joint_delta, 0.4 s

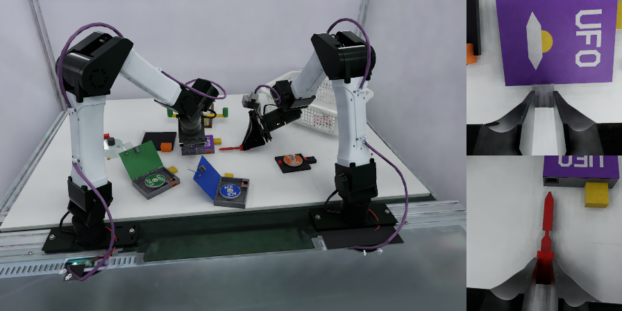R joints 14 113 59 -9 -61 -61, 339 -88 24, 0 90 -43, 100 1 1, 16. L joints -45 102 58 -13 -28 -36, 321 76 33, 66 0 -76, 0 -100 0, 22. Camera -575 52 607, 82 -9 -56, -11 -99 0

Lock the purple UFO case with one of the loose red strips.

R512503504517503521484 L500500500500500500478
